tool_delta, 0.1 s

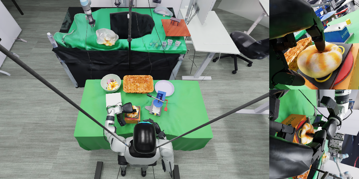R 83 1063 318, -99 -1 -11, -9 -42 90, 98, tips -7 31 125, -7 142 125, -40 49 63. L -36 1136 478, 2 97 23, -100 1 3, 64, tips -16 -49 124, -17 -125 123, -51 -47 58. Camera 1265, 1 85 53, 100 -1 0

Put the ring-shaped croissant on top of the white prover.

L503500504499502500458t501494500i501505500
